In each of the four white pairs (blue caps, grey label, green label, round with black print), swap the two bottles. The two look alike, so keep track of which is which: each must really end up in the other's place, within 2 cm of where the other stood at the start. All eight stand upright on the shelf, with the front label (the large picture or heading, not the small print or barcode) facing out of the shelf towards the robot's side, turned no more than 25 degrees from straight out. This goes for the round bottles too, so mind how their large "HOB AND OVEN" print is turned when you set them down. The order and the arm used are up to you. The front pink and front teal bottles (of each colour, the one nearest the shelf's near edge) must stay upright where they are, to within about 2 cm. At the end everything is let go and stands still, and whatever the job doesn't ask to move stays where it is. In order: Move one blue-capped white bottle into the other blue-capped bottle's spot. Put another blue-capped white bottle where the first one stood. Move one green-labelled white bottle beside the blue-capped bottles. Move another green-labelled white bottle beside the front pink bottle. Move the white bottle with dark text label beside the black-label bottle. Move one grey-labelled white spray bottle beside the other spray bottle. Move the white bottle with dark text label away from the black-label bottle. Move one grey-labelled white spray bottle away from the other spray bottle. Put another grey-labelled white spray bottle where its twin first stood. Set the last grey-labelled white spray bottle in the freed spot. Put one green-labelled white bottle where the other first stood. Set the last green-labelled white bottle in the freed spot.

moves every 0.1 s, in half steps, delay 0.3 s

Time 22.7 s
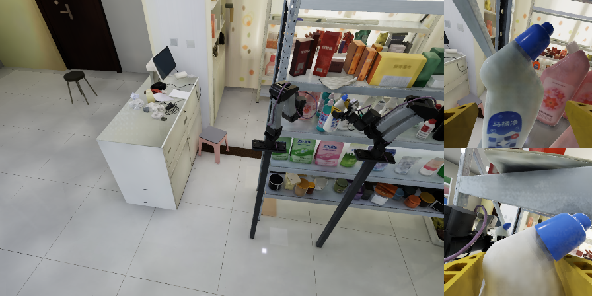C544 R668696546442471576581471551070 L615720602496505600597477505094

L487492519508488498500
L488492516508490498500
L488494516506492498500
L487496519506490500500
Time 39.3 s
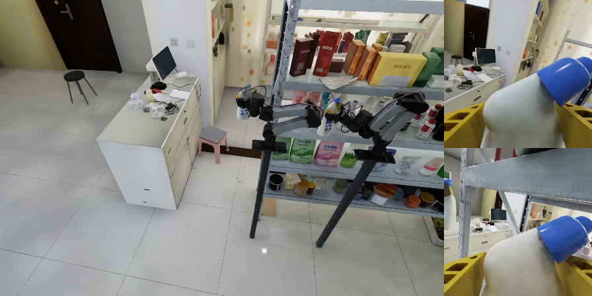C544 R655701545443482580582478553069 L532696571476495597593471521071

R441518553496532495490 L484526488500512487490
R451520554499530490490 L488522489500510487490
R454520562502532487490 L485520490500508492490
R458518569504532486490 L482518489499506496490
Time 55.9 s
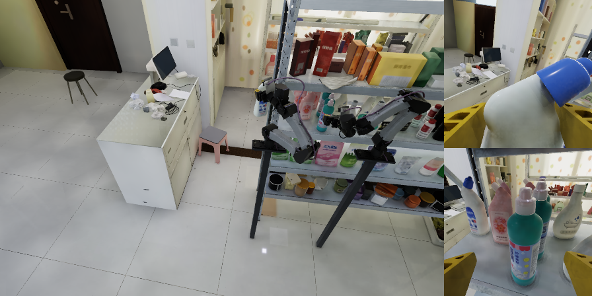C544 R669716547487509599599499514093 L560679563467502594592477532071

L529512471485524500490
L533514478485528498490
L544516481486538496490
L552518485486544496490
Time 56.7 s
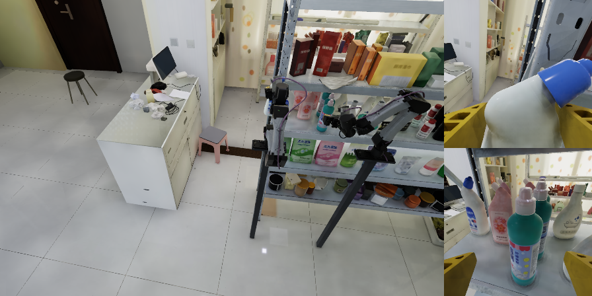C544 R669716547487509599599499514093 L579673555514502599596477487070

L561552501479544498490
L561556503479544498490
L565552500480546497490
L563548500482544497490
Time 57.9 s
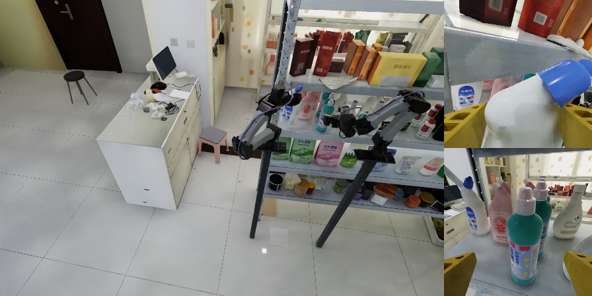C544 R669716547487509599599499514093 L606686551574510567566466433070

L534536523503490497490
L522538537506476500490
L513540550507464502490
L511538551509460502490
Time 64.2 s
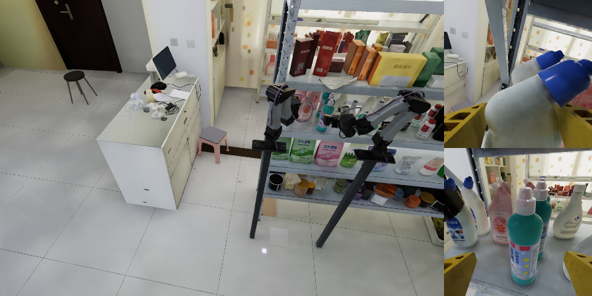C544 R669716547487509599599499514094 L608716595498497600596473501070

R521522506486492496500 L502502499500502500518
R543544510472486491500 L502502499500502500518
R543546510472484491500 L500502500500502500515
R557552508464484492500 L498508499
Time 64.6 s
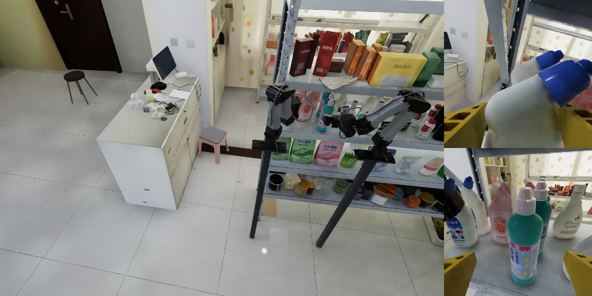C544 R669716547486510599599499514094 L608716595498497600596473501071

R562560505458480492500 L498508499
R576562503451482496500 L498508499
R582564496445482498500 L498508499
R576560490445480498500 L498506499
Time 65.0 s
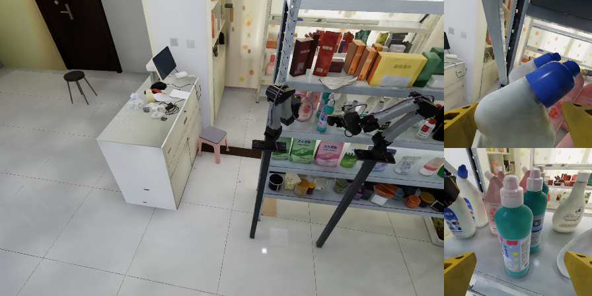C544 R677719549480523595598502520094 L608715595498496600596472501087

R574558482444478496500 L498506499
R568548476449480498500 L496496495499496519500
R560536472454480501500 L495484491502490535500
R551526468461482501500 L499478488502488543500
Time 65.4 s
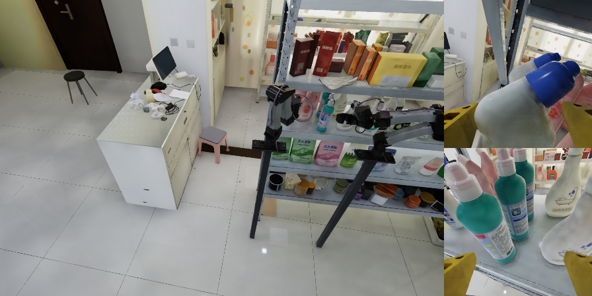C544 R692721551475540588597515521094 L608716595499496600596472500087

R547512467466484506500 L498474486505486544500
R540508465472484504500 L496474487506484540500
R536506466476486503500 L497472488504484536500
R532504466482486501500 L499474488503486532500
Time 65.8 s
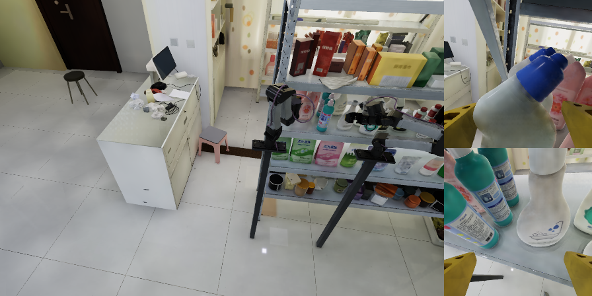C544 R705725550475555580597520516094 L609715594499496600599490501087

R528500469484488501500 L500476487503486530500
R527496471490490501500 L504476486502488529500
R526492474492490500500 L506476486504488526500
R524492476494490500500 L510480485502490527500
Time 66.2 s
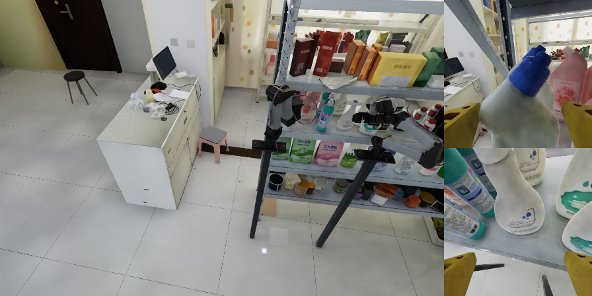C544 R715727547480563575597522508094 L610714591497495600600509503087

R523492481495490497500 L511486482502490527500
R520490484497490497500 L513490480498490530500
R521492487496490495500 L513492475498490530500
R524488491501490496500 L523496464496492535500
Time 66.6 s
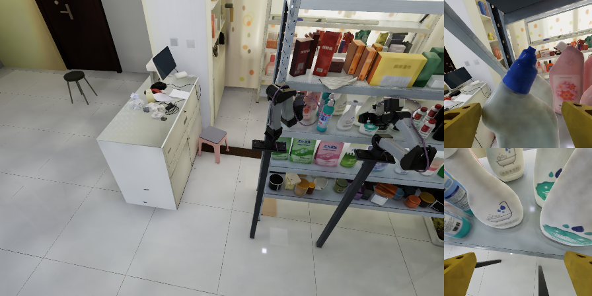C544 R725727545487568572598520499094 L613713589497494600597524504087

R527486494505490494500 L528502454495492539500
R522484498507488494500 L538504447494496537500
R515482500508484493500 L542506446493498533500
R511480503511484495500 L542506446494500529500
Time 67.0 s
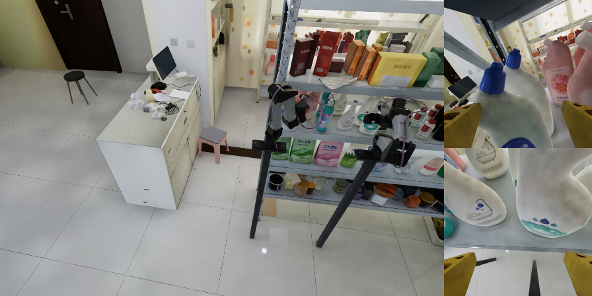C544 R733728543495572570598516490094 L619714583502496600591541500087

R516480504513486494500 L547506446495502525500
R522480504513488494500 L549510446496504522500
R523478506515488494500 L553510447497504518500
R512478507515486495500 L537506462498500513500
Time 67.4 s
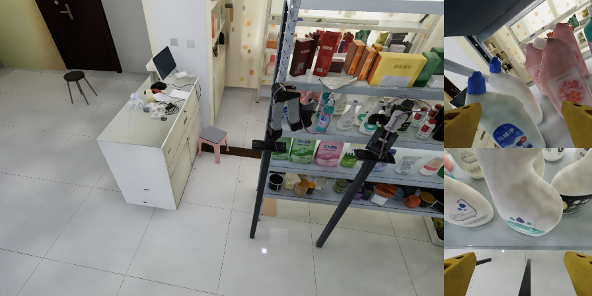C544 R739728541499572569599512489094 L629714573511498599584554492087

R519476507517486495500 L540502465498500507500
R526474505519488492500 L546500464499502502500
R533472505519490492500 L553502461498504501500
R544470501522490491500 L561502459498508499500
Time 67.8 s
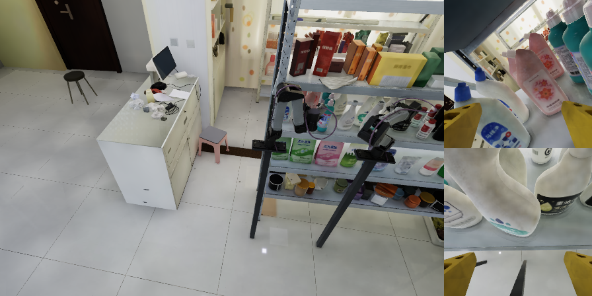C544 R745728541502571570599509488094 L639715565519499598579559485087

R554466501526490488500 L562498463497508497500
R544466501524490491500 L546498474497504497500
R547462503528488488500 L553502476498506499500
R554456501531490486500 L560504476498508499500
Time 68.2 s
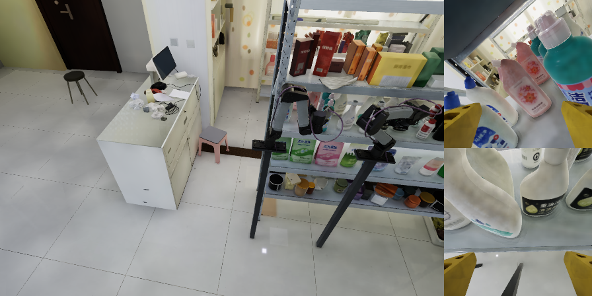C544 R755727538505569572599508485094 L650716558527500596578559478087

R558454497532494488500 L563504475498510499500
R559454495531494491500 L572502475495510497500
R558450497532492488500 L577502477494510495500
R563444494534494488500 L587504476494510493500
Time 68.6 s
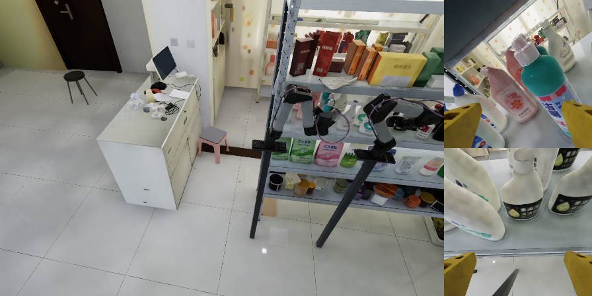C544 R765725536507564577599507486094 L659716554533501594577558473087

R544452500529496491500 L563508481495508497500
R544460495522498491500 L561508488495508497500
R552464491519500492500 L563504494494506493500
R572466483515502494500 L580502495493506490500
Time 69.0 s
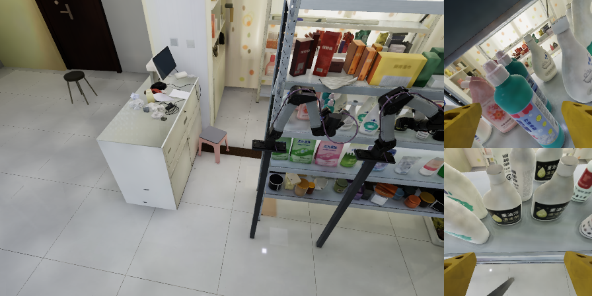C544 R777722533508557582599504488094 L672716551540502592577554466087

R561470486513502496500 L566504497493504492500
R530474495514500498500 L566506503491504492500
R505476503514500498500 L570504511491504490500
R495478506515502502500 L585504512488506489500
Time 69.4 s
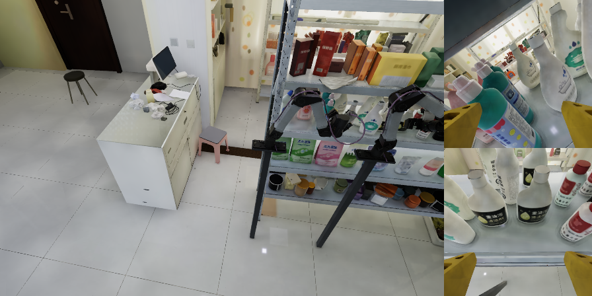C544 R787720530510556582599500488094 L684717548546503589576550459087

R494478508515502502500 L562506511491504492500
R494478508516502504500 L562510511489506493500
R494478508516502504500 L568510511489506491500
R493480506514502504500 L579508514488506489500
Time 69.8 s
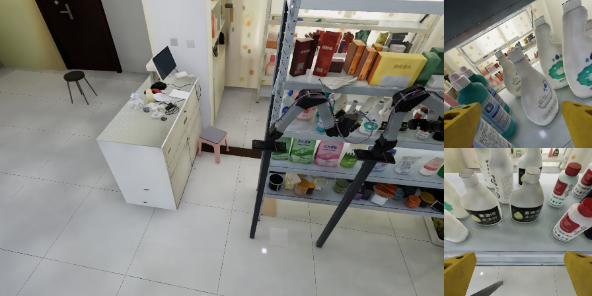C544 R789720529510556582599498489094 L696717548551504586576544452087

R495484506509502503500 L565508514489504491500
R497490505507500502500 L551506516491502492500
R499494502 L541502517492498494500
L539498518494496493500
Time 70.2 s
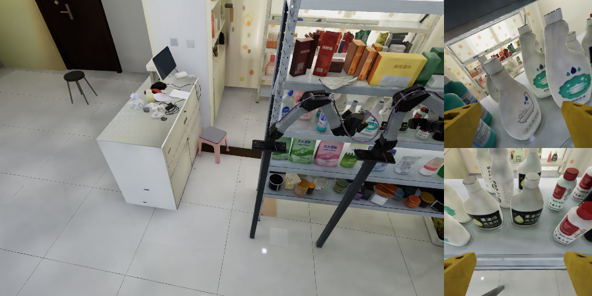C544 R788718530510552585599500488094 L708718548556505582575537446087

L531498520496496493500
L525502520496494495500
L518502520497494497500
L518500518497494497500
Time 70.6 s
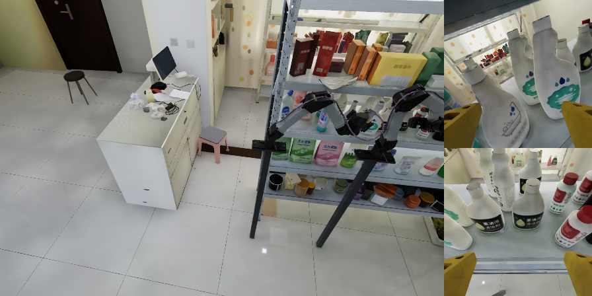C544 R788717530510550586599501488094 L714718549559506581575532443087

L516498518497494497500
L516498518496494495500
L514500519497492497500
L508502519498492499500
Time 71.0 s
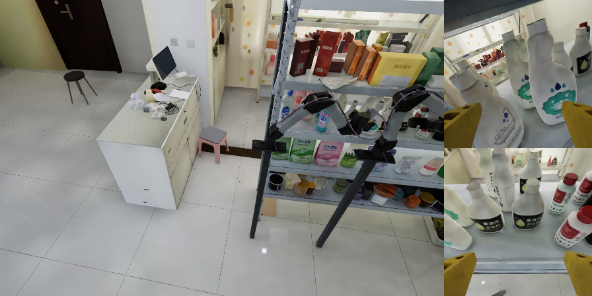C544 R788717530510550586599500488094 L718718550560506580575530441087

L503502516499492498500
L498502515499492498500
L498502515499492498500
L498500515499492498500
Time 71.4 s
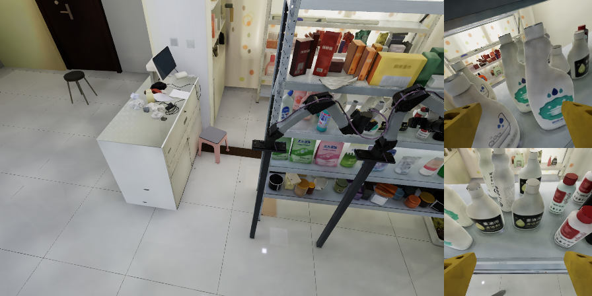C544 R788717530510550586599500488094 L720718550560506580575529441087

L498500515499492498500
L498500513499492498500
L497498511499494498500
L495498506
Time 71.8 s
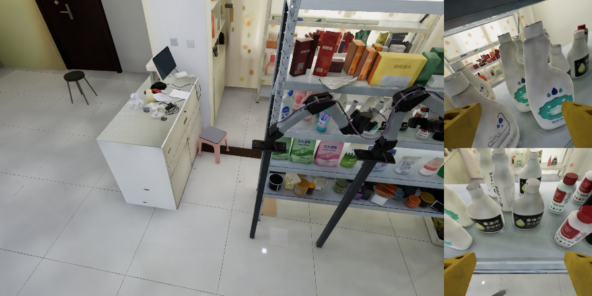C544 R788717530510550586599501488094 L720718550560506580575529441087

L497498503
hold
hold
hold
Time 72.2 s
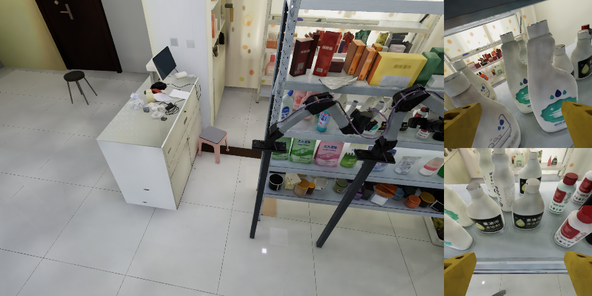C544 R788717530510550586599501488094 L720718552558505581577528443087

hold
hold
L529510506494506500500
L556516515489512497500
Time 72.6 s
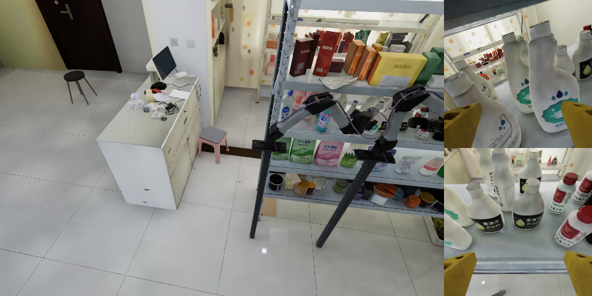C544 R788717530510550586599501488094 L720718552558505581577528443087

L561520515486514496500
L558518520488514495500
L556512519488514495500
L555502515489514493500
L548498513492512494500
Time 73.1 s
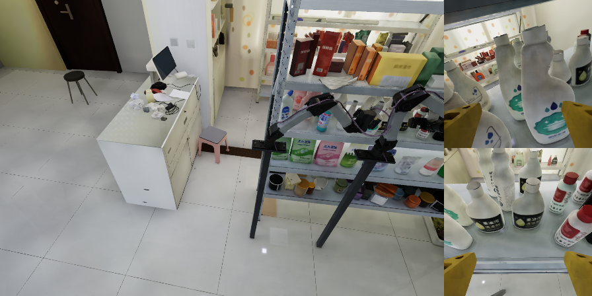C544 R788717530510550586599501488094 L727719555560507580577522440087

L539502511493510496500
L536506510493510498500
L525512505496510499500
L523512506496508499500
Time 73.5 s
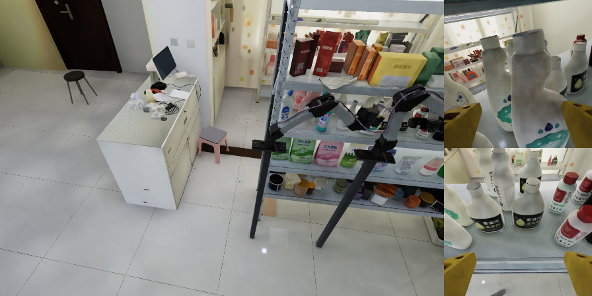C544 R788717530510550586599501488094 L734717559563507578576515437087

L521510506496508499500
L525506505496508499500
L518504503496506499500
L516504506498506499500
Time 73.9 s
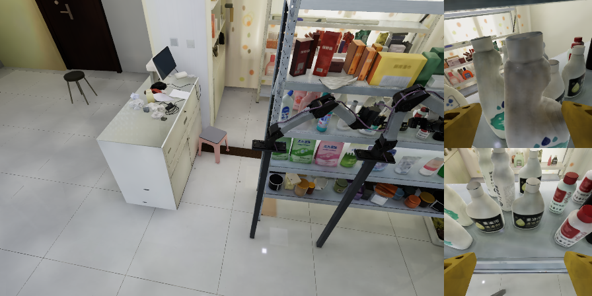C544 R788717530510550586599501488094 L738718561564508576575513435087

L516506506
L519506507498506499500
L516508506
L511506503
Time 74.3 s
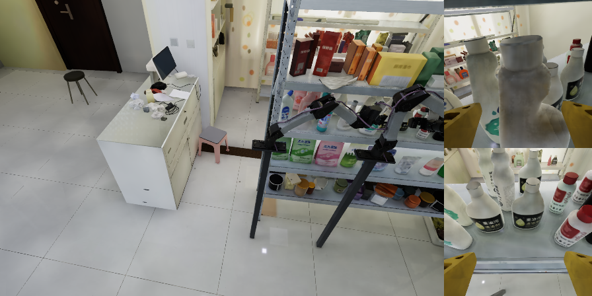C544 R788717530510550586599500488094 L740718562565508575575510434087

L508504498
L507504496
L507504496
L505504496
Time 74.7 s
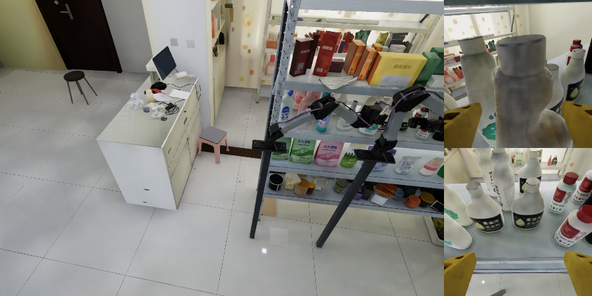C544 R788717530510550586599500488094 L741718563565508575575510434087

L504504499
hold
hold
hold
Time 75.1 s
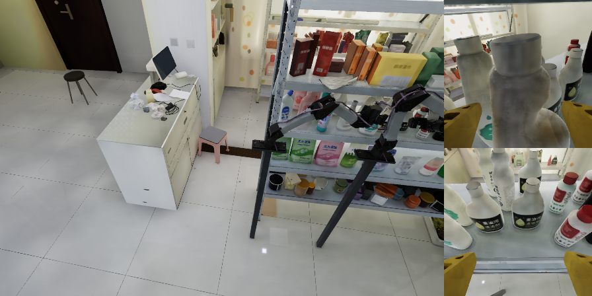C544 R788717530510550586599500488094 L742718563567509574573509433087

hold
hold
hold
L498498501500498500460
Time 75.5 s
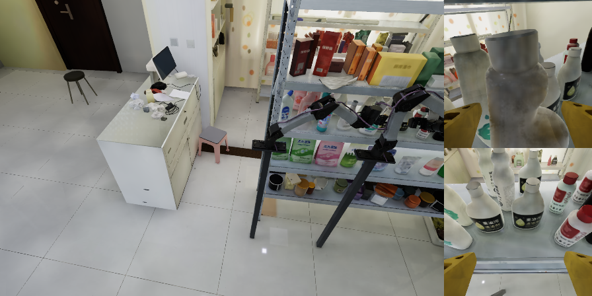C544 R788717530510550586599500488094 L742719562567509574573510432087

L498498501500498500460
L500498500500500500461
L496506501502498506476
L496510501504498507477
L494510502505498509479
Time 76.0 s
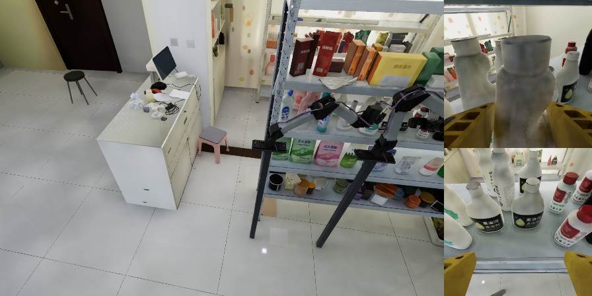C544 R788717530510550586599500488094 L743717562568508573573506432053

L494510502505498509479
L495510504505498509479
L495512504502498508490
L495512504502496508490
L495510504502496508490
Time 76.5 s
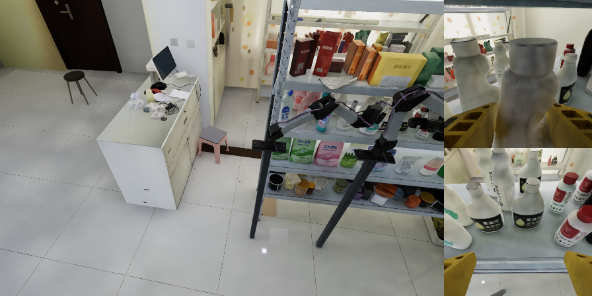C544 R788717530510550586599500488094 L743717562568507573572506431051

L493510506502496506490
L493496506502496506490
L493480506501496504490
L493478506
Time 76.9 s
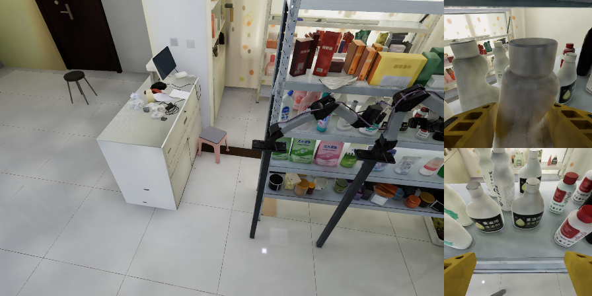C544 R788717530510550586599500488094 L743717562568507573572507431050

L493478506
L495480506
L495480506
L495480506
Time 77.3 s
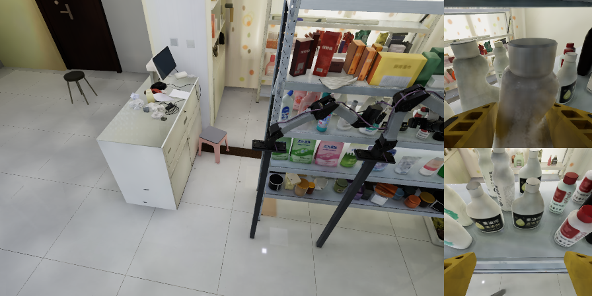C544 R788717530510550586599500488094 L743717562568507573572507431050

L495480506
L495480504
L495482504
L497482503
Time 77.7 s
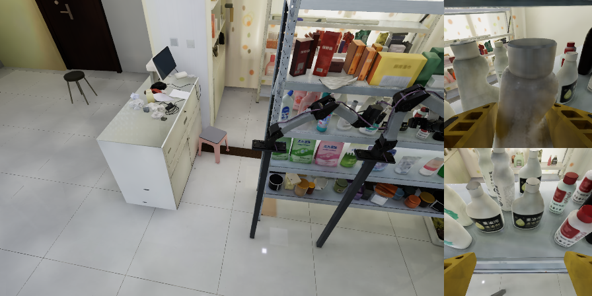C544 R788717530510550586599500488094 L743717562568508573573508432050

L499484502
L501484502
L500484500498502494490
L501486502498502494490
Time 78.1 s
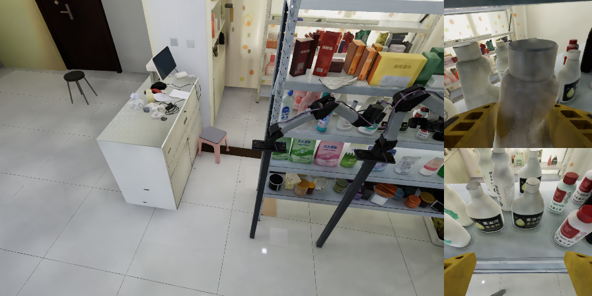C544 R788717530510550586599500488094 L742717562567510574573511433049

L500486500498502494490
L501488502498502494490
L502488499498502494490
L501488502498502494490
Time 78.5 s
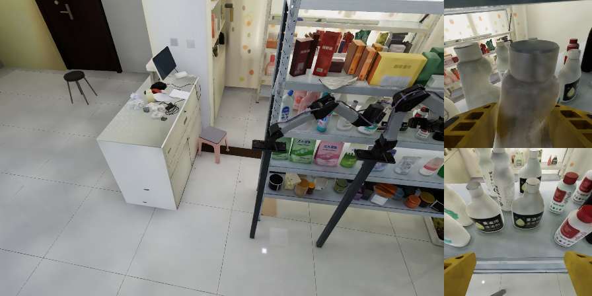C544 R788717530510550586599500488094 L742716562567510574573511433048

L501488502498502494490
L502488499498502494490
L502490499500502494490
L501490498500502494490
L503490495500502494490
L503490495500502494490
L503490495498500494490
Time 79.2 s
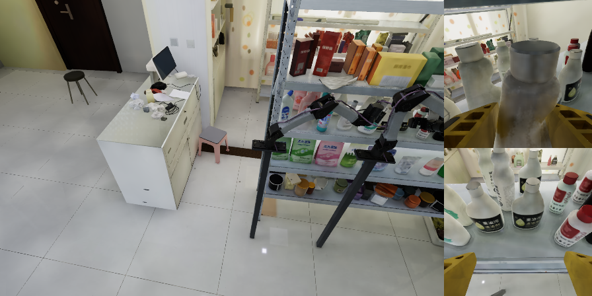C544 R788717530510550586599500488094 L742716563567510574573511433048

L503490495
L503490497
L503490497
L503490497
L503490497
L503490497
L503490497
L503490497
L503490497
L503490497
L503490497
L501492498
L501492498
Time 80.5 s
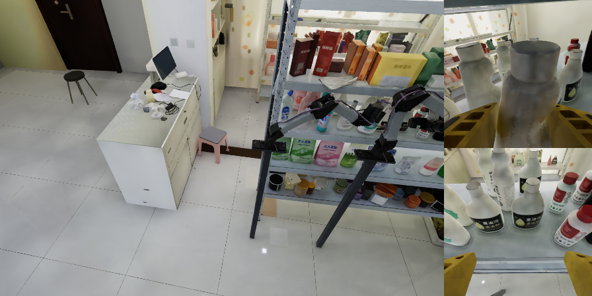C544 R788717530510550586599500488094 L742716563566511574573511433048

L501492498
L492492488499500490490
L483492478498496486490
L477492471497496482490
L473490471497496484490
L473486464496500487490
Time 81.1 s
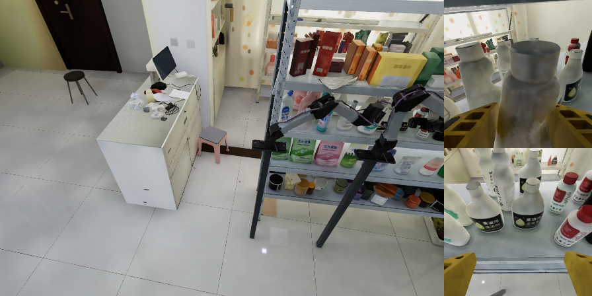C544 R788717530510550586599500488094 L741716563566510575574510434048

L473482460496502487490
L467478453495502485490
L462474449495502483490
L447470443495500483490
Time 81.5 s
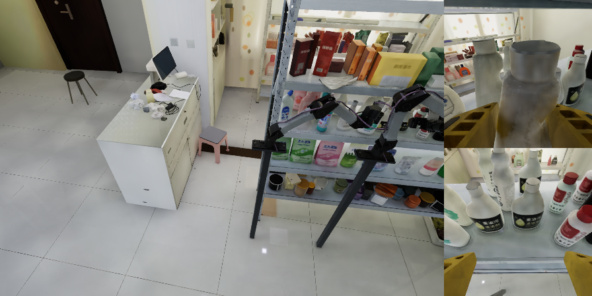C544 R788717530510550586599500488094 L738717561563506577577504437048

L436466440494498481490
L422466442495496483490
L413464446495494485490
L428464463496494487490
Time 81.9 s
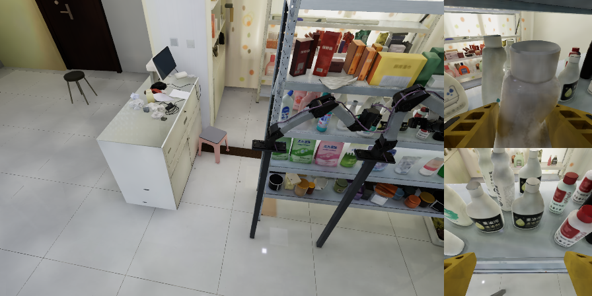C544 R788717530510550586599500488094 L731717554563505578578500437048

L423466473495490489490
L418468476496490493490
L403470475496490495490
L422468482498490494490
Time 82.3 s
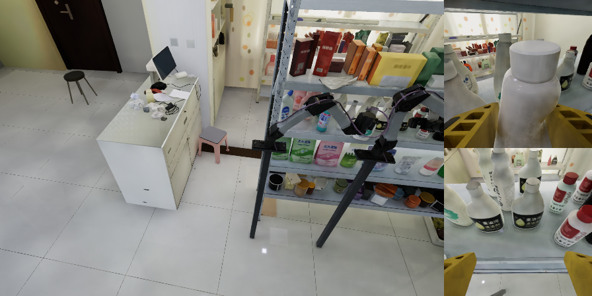C544 R788717530510550586599500488094 L721717546561506579579500439048

L422470482498490494490
L418478485498492499490
L400488486499490502490
L414488490499490502490
